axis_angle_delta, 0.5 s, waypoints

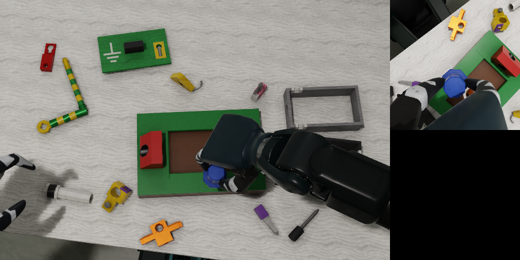R 416 -4 159, -19 21 -96, 59 80 6, 26, tips -6 70 200, 0 113 197, -12 80 139, -35 88 135, -57 99 133. L 346 281 224, 20 -60 -78, 91 -18 37, 48, tips -16 72 180, -7 172 173, 5 111 123, 28 117 119, 51 127 115. Camera 196 -3 1006, 33 5 -94, 14 -99 0

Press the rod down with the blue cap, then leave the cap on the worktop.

right position: -4.8 -0.9 -7.2; rotation: -0.19 0.47 0.86 7.1; gripper: 0.0; thumb: 0.0 0.0 0.0
left position: 0.0 0.0 0.0; rotation: 0.04 -0.96 -0.26 0.1; gripper: 5.3; thumb: 0.0 0.0 0.0; index: 0.0 -0.1 0.0
